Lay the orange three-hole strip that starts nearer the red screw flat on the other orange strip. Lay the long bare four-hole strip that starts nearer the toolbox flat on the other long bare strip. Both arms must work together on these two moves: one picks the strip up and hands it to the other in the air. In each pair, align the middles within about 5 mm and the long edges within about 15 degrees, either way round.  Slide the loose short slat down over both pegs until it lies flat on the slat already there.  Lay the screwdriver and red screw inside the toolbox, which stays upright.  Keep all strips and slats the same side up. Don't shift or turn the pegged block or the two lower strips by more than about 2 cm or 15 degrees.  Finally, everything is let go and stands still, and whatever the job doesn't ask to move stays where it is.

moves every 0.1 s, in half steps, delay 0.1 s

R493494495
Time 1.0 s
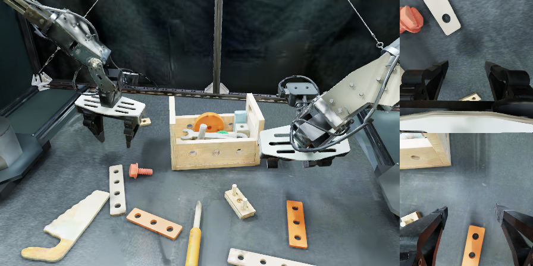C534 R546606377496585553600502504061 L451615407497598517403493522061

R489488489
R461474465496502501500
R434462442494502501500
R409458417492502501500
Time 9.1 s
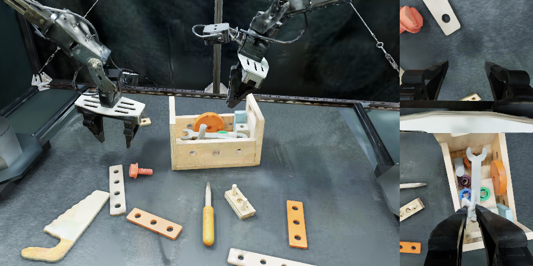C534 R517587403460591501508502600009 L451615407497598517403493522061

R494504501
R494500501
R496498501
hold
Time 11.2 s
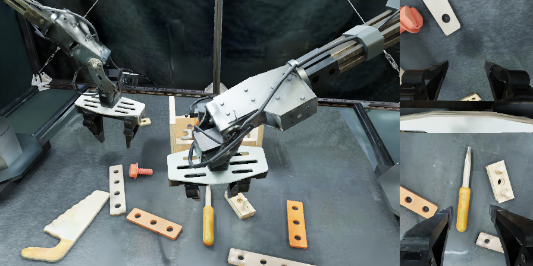C534 R508607353498593538600499507046 L451615407497598517403493522061

R496500486506512503500
R498494498504504503500
R498490496
R496490499
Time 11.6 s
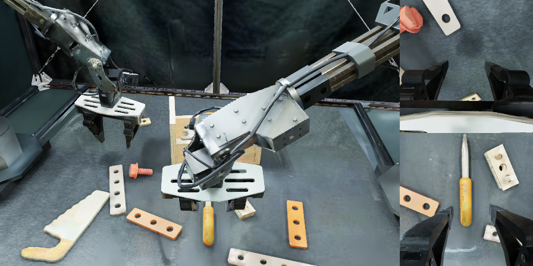C534 R508609350501592540600500499046 L451615407497598517403493522061

R498490498
R500492498
R499492496
R498492496
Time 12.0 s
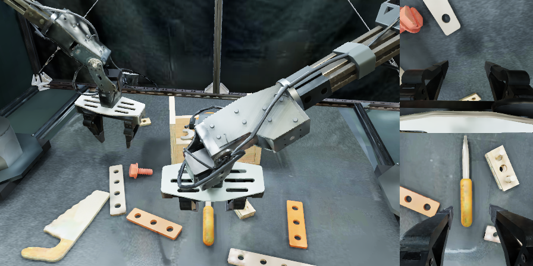C534 R507609350500591541600500499046 L451615407497598517403493522061

R498492498
R498494500
hold
hold
hold
R500496500
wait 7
R499508504
R497514510
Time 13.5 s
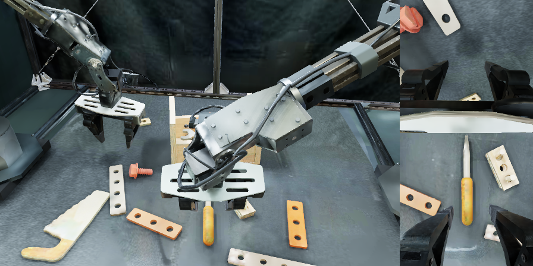C534 R507608350499591542600501500046 L451615407497598517403493522061

R495538521
R498562529501502496500
R501574526503502494500
R507578521503504494500
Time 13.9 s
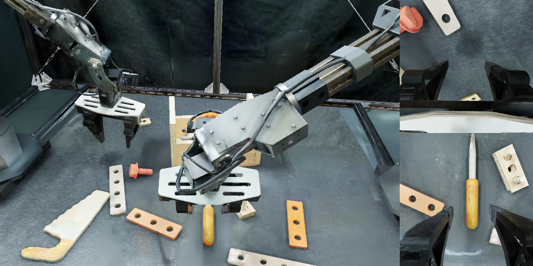C534 R505612351497591541600503500046 L451615407497598517403493522061

R508562513501502494500
R509548511501502494500
R509534511501502494500
R510528513501502494500
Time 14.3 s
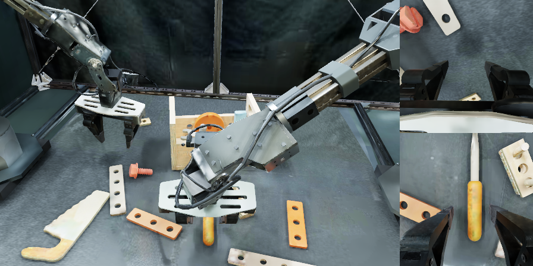C534 R505619352497591541600503500046 L451615407497598517403493522061

R512522513501502494500
R512522513501502494500
R511522511501502494500
R509520511501502494500
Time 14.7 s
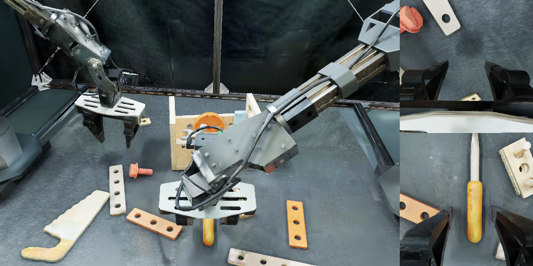C534 R505620352497591541600503500046 L451615407497598517403493522061

R507516509
R505510505
R504504501
R504504499
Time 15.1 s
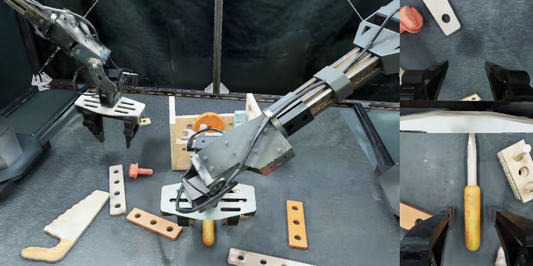C534 R506622354500591542600501499046 L451615407497598517403493522061

hold
hold
R502502500502500498464
R502502498500500500464
R502502498500500500478
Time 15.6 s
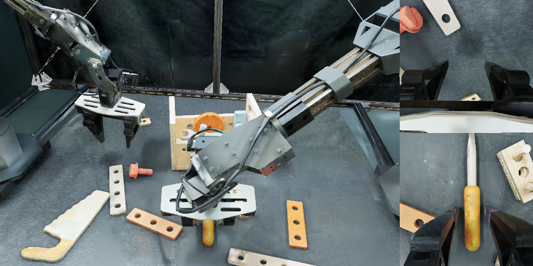C534 R506622354500591542600501499026 L451615407497598517403493522061

R502502498500500500492
R500500500500500500491
R500500498500500500491
hold
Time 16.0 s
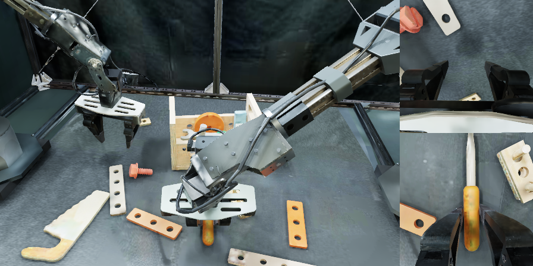C534 R506622354500591542600501499019 L451615407497598517403493522061

hold
R500492500
R500484500
R503450506498492498490
R500416516496486499490
R500384546492466501490
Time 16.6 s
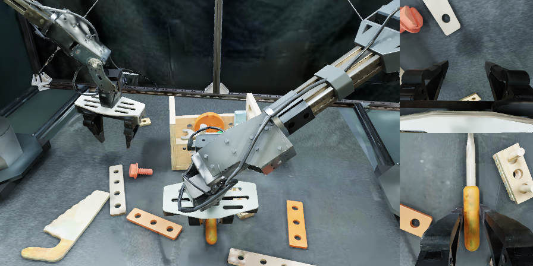C534 R507620354502591542600497502019 L451615407497598517403493522061

R503372572488448502490
R507378598486432502490
R511386614486422504490
R514398621489414507490
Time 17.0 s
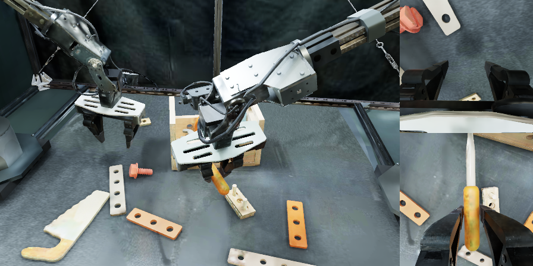C534 R509602367492594532592494539019 L451615407497598517403493522061

R514404627491410511490
R515418629498406514490
R515432633500404518490
R511460620503416524490
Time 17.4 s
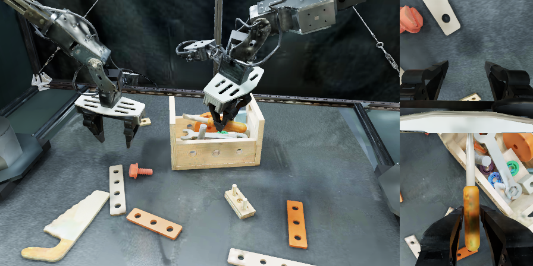C534 R513589389475596515551500586019 L451615407497598517403493522061

R510484608505428524490
R502498566505456520490
R494500535502478514490
R489498509499490510490
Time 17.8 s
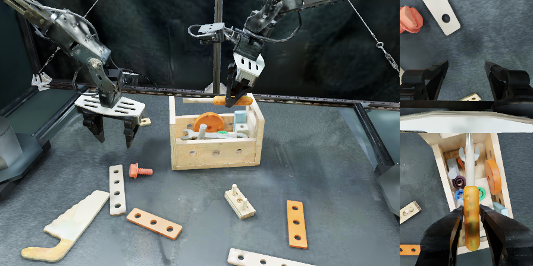C534 R516587406462592503512502599019 L451615407497598517403493522061

R490498501499496506490
R492496503
R490496503
R490494501
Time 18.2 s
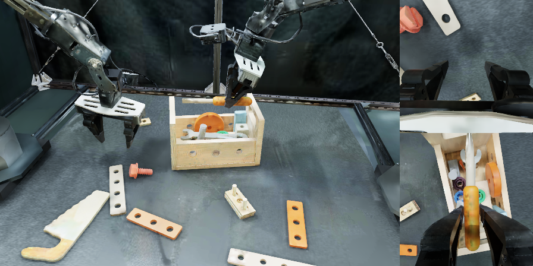C534 R515588406460592501509502600019 L451615407497598517403493522061

R490494503
R492494503
R494496503
R494494501
